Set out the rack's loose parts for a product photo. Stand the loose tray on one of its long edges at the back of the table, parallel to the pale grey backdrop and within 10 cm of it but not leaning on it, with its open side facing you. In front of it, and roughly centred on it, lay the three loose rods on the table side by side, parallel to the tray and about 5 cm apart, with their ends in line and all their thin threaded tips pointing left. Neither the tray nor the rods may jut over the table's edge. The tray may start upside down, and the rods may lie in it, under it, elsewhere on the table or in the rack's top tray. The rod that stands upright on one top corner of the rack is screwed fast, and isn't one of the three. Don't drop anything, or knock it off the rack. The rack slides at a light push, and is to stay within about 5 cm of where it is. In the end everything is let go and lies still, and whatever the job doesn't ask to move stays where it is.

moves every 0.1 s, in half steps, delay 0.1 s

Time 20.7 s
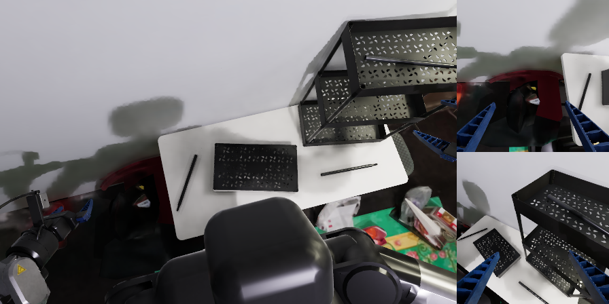C576 R616657312443558558571500570101e629640217 L383731268503578563596479521101e412685170

L591636539482512499500e517552544
L601626542484516500500e517550548
L612612544488520502500e519548548
L618598543490522503500e521544547
L621582543493524507500e523540547
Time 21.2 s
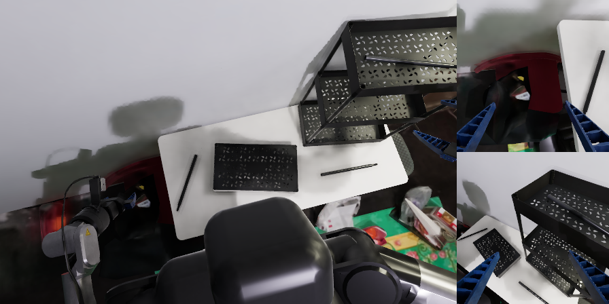C576 R616657312443558558571500570101e629640217 L406763277509586550598483512101e417698181

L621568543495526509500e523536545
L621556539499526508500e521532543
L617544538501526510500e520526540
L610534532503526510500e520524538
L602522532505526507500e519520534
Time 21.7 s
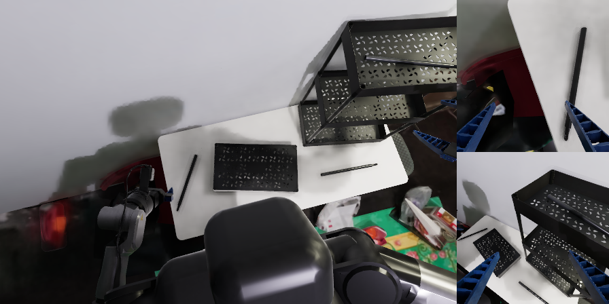C576 R616657312443558558571500570101e629640217 L435779286511588545599492491101e422706192

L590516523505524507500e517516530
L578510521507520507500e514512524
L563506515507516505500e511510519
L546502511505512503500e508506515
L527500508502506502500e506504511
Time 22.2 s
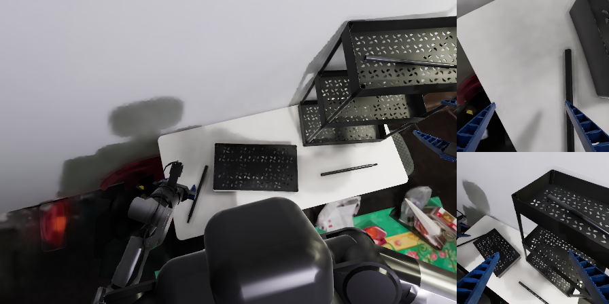C576 R616657312443558558571500570101e629640217 L454782291514587547596499473101e426709198

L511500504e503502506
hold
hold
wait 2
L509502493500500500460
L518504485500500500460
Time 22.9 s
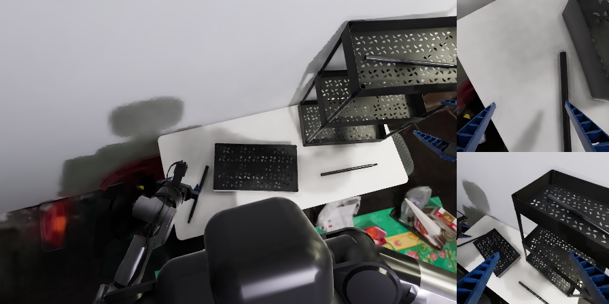C576 R616657312443558558571500570101e629640217 L457782292514587548596500471095e427710199

L525508478500500500460
L523508476500502500467
L525508476500502498479
L521506479498500498491
L521506479
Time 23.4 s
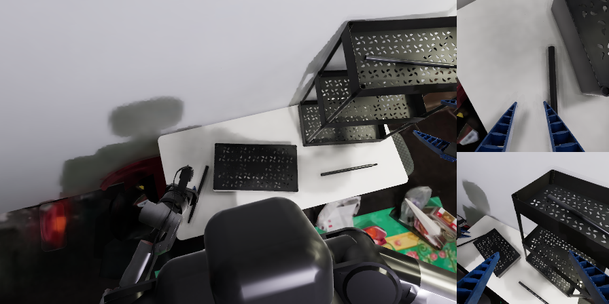C576 R616657312443558558571500570101e629640217 L462784288514586548596500471037e430710195

L521506479
L525508476
L525506476
L525506476
L521506479500502500500
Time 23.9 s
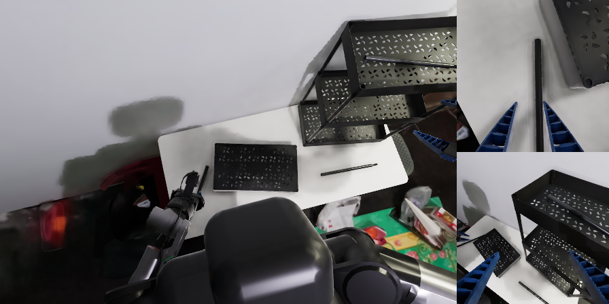C576 R616657312443558558571500570101e629640217 L467785283514587548596500471037e433711192

L512516486
L503526493
L499530496
L502526498
L502522500
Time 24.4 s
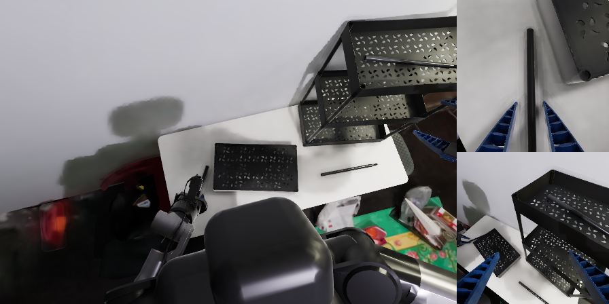C576 R616657312443558558571500570101e629640217 L469790281515587548595500470037e435711190

L500512500500500500464
L500506498500500500464e510502497
L499506494498500500477e509502495
L497506494498498500489
L497506494498500500489
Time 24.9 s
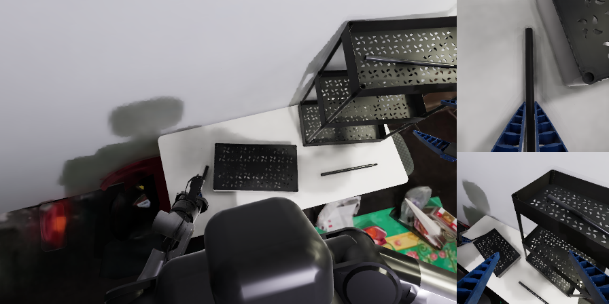C576 R616657312443558558571500570101e629640217 L470791282515586548595500470012e437712190

L497506492498500500489
L497492492
L497480492
L498470500
L501466506
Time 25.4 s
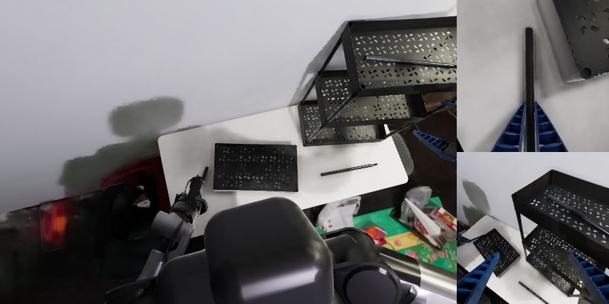C576 R616657312443558558571500570101e629640217 L469790280515587547595500470012e436712190

L501476504
L500476502
L500472502
L501466504
L501466504
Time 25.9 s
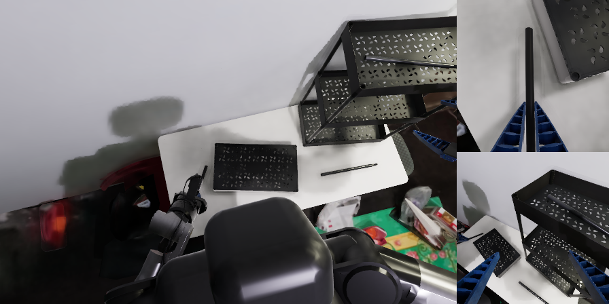C576 R616657312443558558571500570101e629640217 L469783280515587547595500470012e435711189

L501466504
L501472504
L501472504
L500468502
L501466504
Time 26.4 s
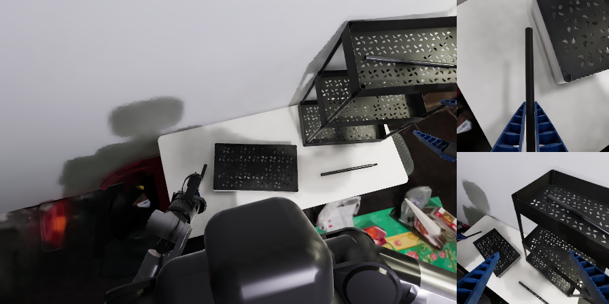C576 R616657312443558558571500570101e629640217 L469776280515587547595500470012e434711189

L501466504
L501474504
L501484506
L501492506
L501494506
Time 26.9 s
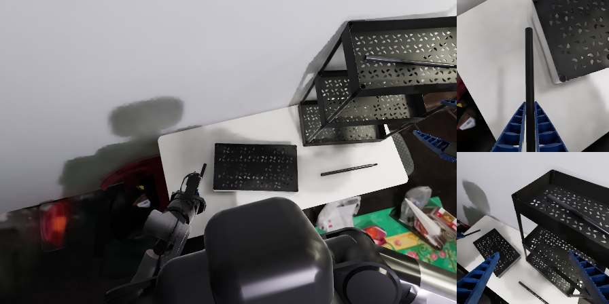C576 R616657312443558558571500570101e629640217 L469772280515587547595500470012e433710189

L501494506
L501496504
hold
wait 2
L514500502500508500490e495500507
L549500505502530498490e480500527
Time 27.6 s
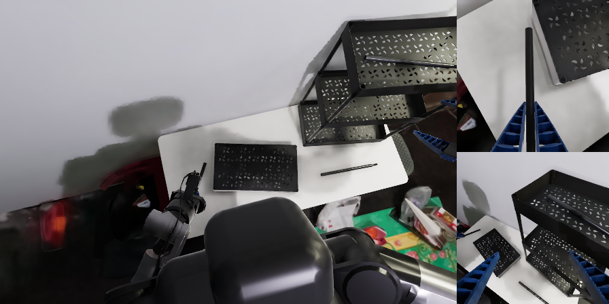C576 R616657312443558558571500570101e629640217 L469771281515587547595500469012e432710190

L585502500504558497490e459496552
L602506489504576497490e444490575
L595512474504584499490e438480590
L569516464502584502490e437470596
L536520458501578506490e443462593
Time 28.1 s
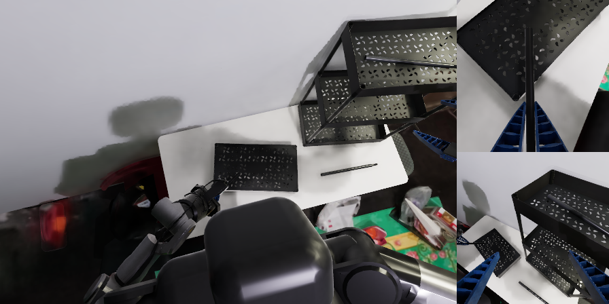C576 R616657312443558558571500570101e629640217 L491772277542585532562499422012e422708205

L507520465499564508490e451458582
L490518473499546506490e463462564
L486512486499526504490e477474538
L491508493499510504490e490488516
L497502496
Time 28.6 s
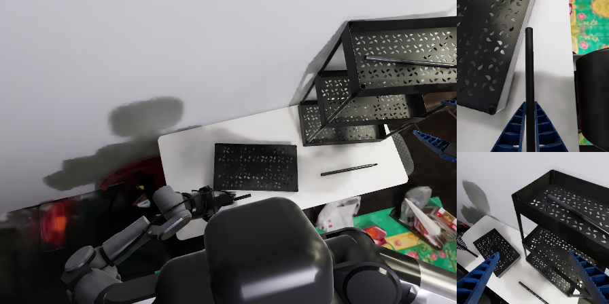C576 R616657312443558558571500570101e629640217 L493775271549586512524500403012e412700221

hold
hold
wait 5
L500514500
L502524500
L504530499
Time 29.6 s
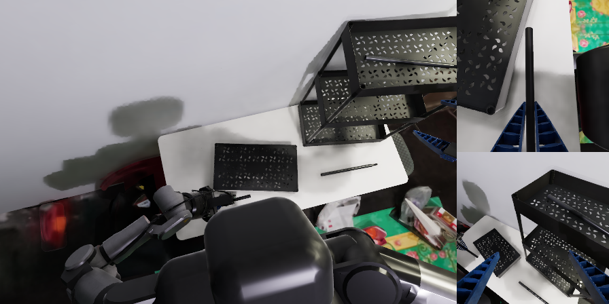C576 R616657312443558558571500570101e629640217 L493777271548587512524500403012e412700222

L504532497
L502526498
L502526498
L504528497
L503532495
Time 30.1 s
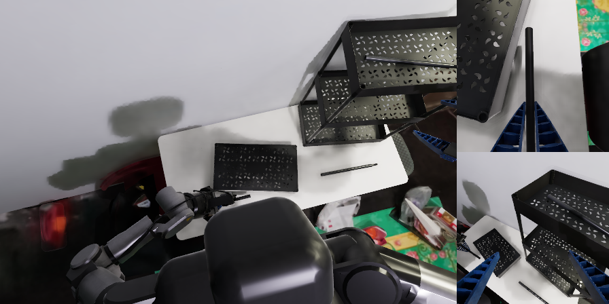C576 R616657312443558558571500570101e629640217 L493784271548587512524500403012e415702222

L503532495
L502526498
L501524496
L504524497
L503516495500500498519
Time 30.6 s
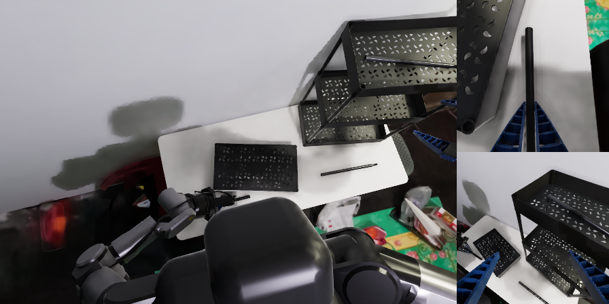C576 R616657312443558558571500570101e629640217 L493791271548587512524500403012e417703222

L503506495500500498519
L501504494498500500516
L499504494
L499504494
L499504496
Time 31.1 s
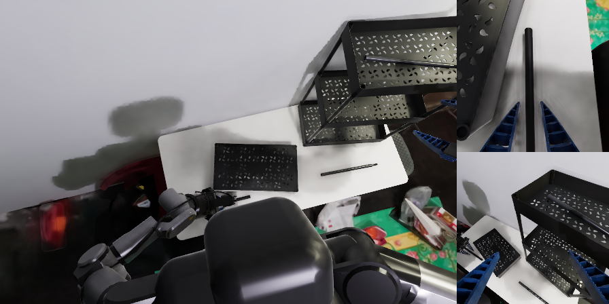C576 R616657312443558558571500570101e629640217 L494792271549587512524500403029e418704222

L499504496
L499492496500500500507
L497480496500500500506
L500470498
L501468504
L501478504
L501478506
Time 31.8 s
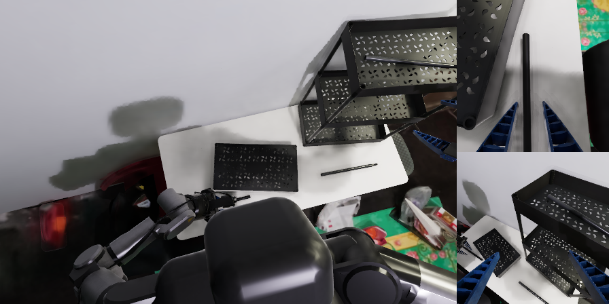C576 R616657312443558558571500570101e629640217 L494787270548587511523500403035e416703221

L499472506
L501466508
L499466506
L501466506
L501476506
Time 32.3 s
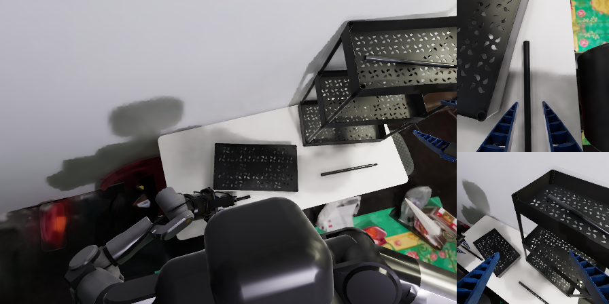C576 R616657312443558558571500570101e629640217 L494780270548587511523500403035e414701221

L501476508502500500540
L499472506500500500540
L501466508502500500540
L501466506502500500534
L501478506502500500522
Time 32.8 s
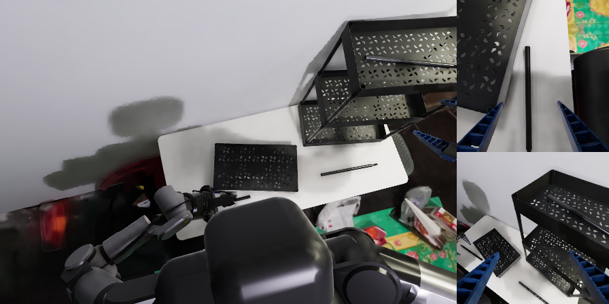C576 R616657312443558558571500570101e629640217 L494774270548587511523500403086e412699222

L501490506502500498509
L501496504
L501496504
L501498504
L501498504
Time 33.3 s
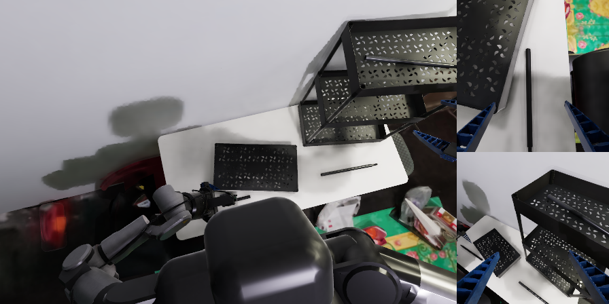C576 R616657312443558558571500570101e629640217 L494772270549587511523500403100e411699222

hold
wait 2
L508496503497492494500e505506495
L524490509487472480500e513516476
L539482519474448463500e523530452
L535476535466428450500e534536430
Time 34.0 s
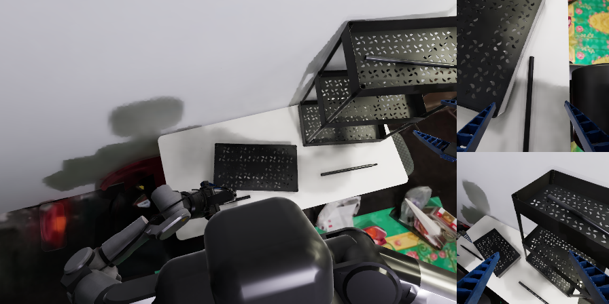C576 R616657312443558558571500570101e629640217 L497770272556582514536491407100e413701218

L514474553463414441500e540536415
L478482560461408441500e543528407
L448494556464412449500e542520413
L438502543472426460500e536512430
L451508523482454476500e524506454
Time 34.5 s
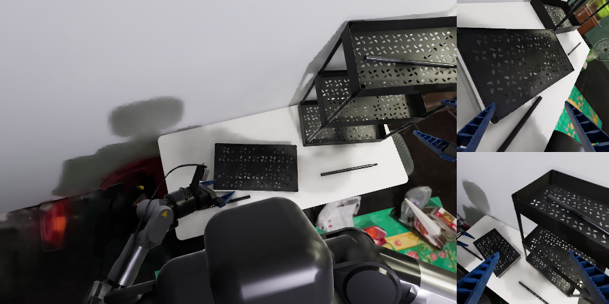C576 R616657312443558558571500570101e629640217 L495765286571558541571442460100e422708200

L477506507493482491500e512502482
L494502501
L500500500
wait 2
R502506500e500502498
R508522503496506501500e499506496
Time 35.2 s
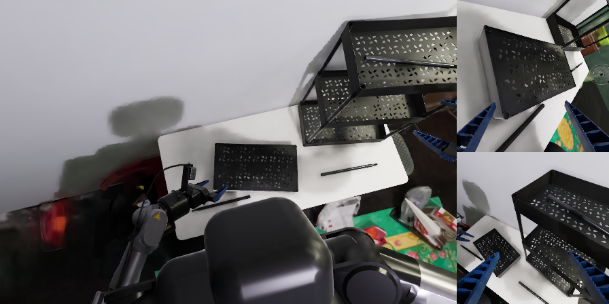C576 R616657312443558558571500570101e629640217 L490766288568555548571435474100e425708195

R519544503492512503500e499512490
R525568502491516505500e498520486
R530592500487520506500e497526482
R530612496483522509500e495532480
R525628490481524509500e493536479
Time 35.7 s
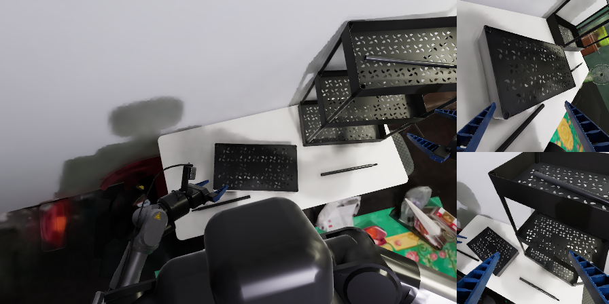C576 R622673313449561561580507560101e628644214 L490766288568555548571435474100e425708195

R518644483479526509500e490542473
R504656475479524511500e488546471
R489666467480522513500e486550472
R470670460480522515500e482554470
R449666455480520515500e478556471
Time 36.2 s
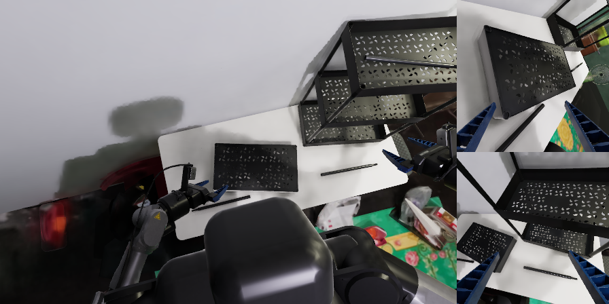C576 R624711308457567560590523538101e625655208 L490766288568555548571435474100e425708195

R428660452482516517500e476556473
R408648453485512518500e474556475
R390634453486510518500e471554478
R375614458491508520500e469552478
R367596459493506521500e467548481
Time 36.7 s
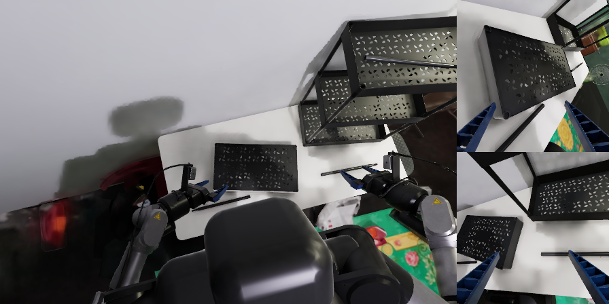C576 R604748296456570556589539522101e619668201 L490766288568555548571435474100e425708195

R365578463493504519500e467546485
R366558471495504519500e470540486
R373538478499504518500e472536488
R390526480500502516500e474530490
R409516483500500514500e479524493
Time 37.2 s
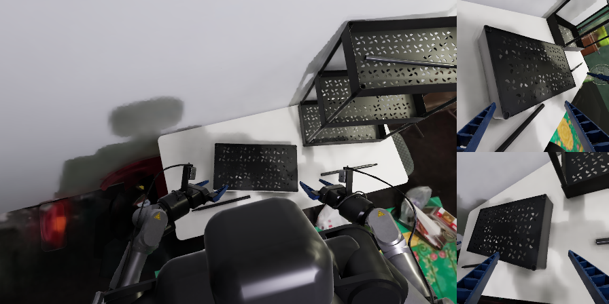C576 R573765289448564556583553516101e612678198 L490766288568555548571435474100e425708195

R432508490499500510500e485518496
R459504496501502506500e492510497
R482500499e496504499
R494500499
hold
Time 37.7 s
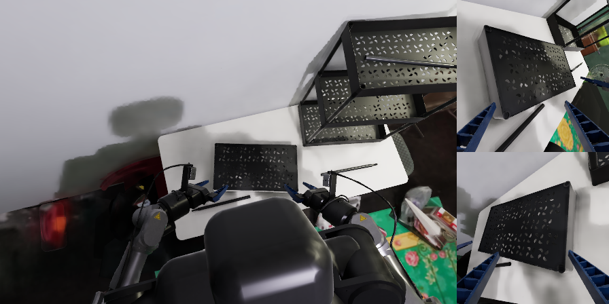C576 R561766287444561557580558516101e608682197 L490766288568555548571435474100e425708195

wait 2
R500512500 L502512500
R500524500 L504524499
R500530498 L506528499
R498530498 L506526501
R498528500 L507526503
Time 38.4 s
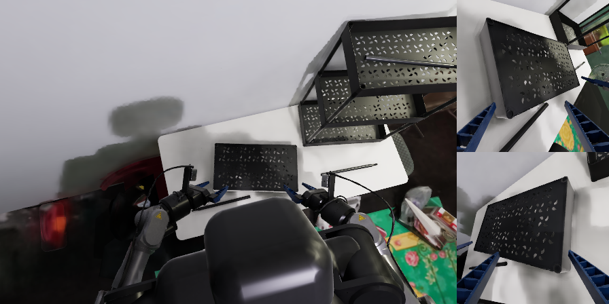C576 R561771286445561557580558516101e606685197 L490771287568555548571435474100e427709195

R498522500 L507522503
R494522501 L510520503
R488526502 L512522502
R484526502 L516524502
R490516499 L510514503
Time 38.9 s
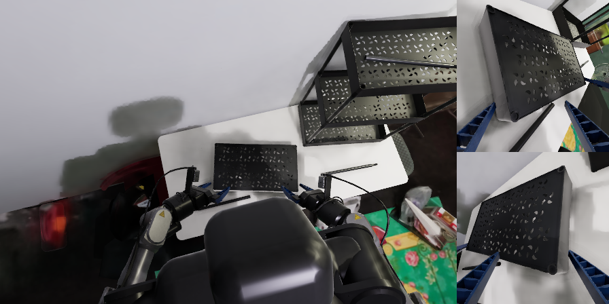C576 R560777287445561557580558516101e603689198 L492777287568555548571435474100e429711197

R496506499500500500481 L507502503500502500481
R498502500500500500481 L503498504500500500481
R498500500500500500488 L502498502500500500489
R492498499 L508494499
R492498499 L508494499
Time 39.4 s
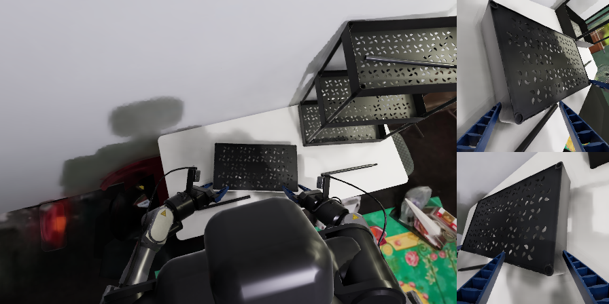C576 R560779287446561557581557515084e602690198 L492779288567556548572435475084e430711198

R492498499 L508496499
R492498499 L508496499
R492486501 L508484501
R492474503 L508472503
R494476501 L508472503
R486478500502496502500 L502476498504500497500
R478478503504494501500 L493476495506500497500
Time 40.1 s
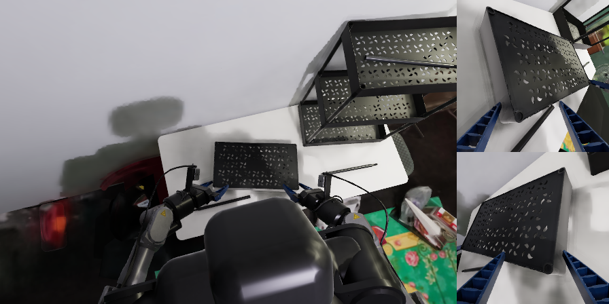C576 R560775288445561557580557515084e604689198 L492775289567556549572435475084e429710197

R472476504506494501500 L489474494508498499500
R478482501504496501500 L493478497506498499500
R478482501505496503500 L493482495504498497500
R472482504507494503500 L489480496506498497500
R468480505507494503500 L485478494506496499500
